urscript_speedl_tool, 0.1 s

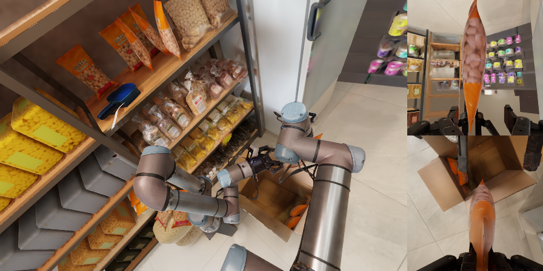R 223 774 392, 28 96 9, -35 2 94, 15. L 114 778 368, 92 17 35, -36 0 93, 64. Camera 1805, -28 78 56, 94 34 0

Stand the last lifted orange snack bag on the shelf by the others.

speedl(in_tool([0.000, 0.000, 0.000, 0.00, 0.00, 0.00]), a=5) # right
rq_move(213) # right
speedl(in_tool([0.000, 0.000, 0.000, 0.00, 0.00, 0.00]), a=5) # left
rq_move(70) # left
